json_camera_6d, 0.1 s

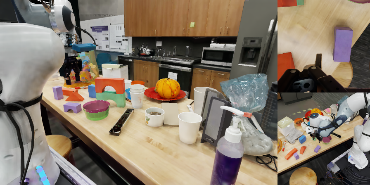R -312 -52 757, 3 95 32, -25 32 -91, 67. Camera 345, -1 -95 -32
{"arm": {"position": [-0.312, -0.052, 0.757], "rotation": [0.968, 0.054, -0.246, -0.251, 0.320, -0.914], "gripper": 0.067}}

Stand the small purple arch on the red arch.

{"arm": {"position": [-0.327, -0.019, 0.761], "rotation": [0.959, 0.080, -0.272, -0.283, 0.310, -0.908], "gripper": 0.067}}
